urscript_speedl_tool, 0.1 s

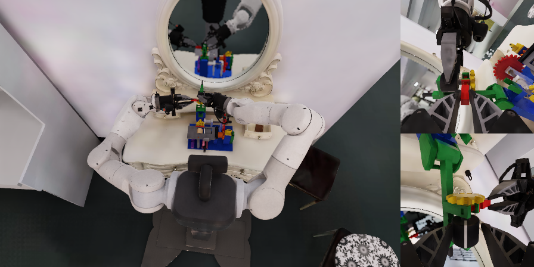R 17 948 723, -75 31 58, -66 -41 -63, 40. L -44 973 704, 97 14 18, -3 87 -50, 11. Camera 1242, 1 88 47, 100 -1 0

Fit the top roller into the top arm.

speedl(in_tool([0.000, 0.000, 0.000, 0.00, 0.00, 0.00]), a=5) # right
rq_move(136) # right
speedl(in_tool([0.000, 0.000, 0.000, 0.00, 0.00, 0.00]), a=5) # left
rq_move(255) # left
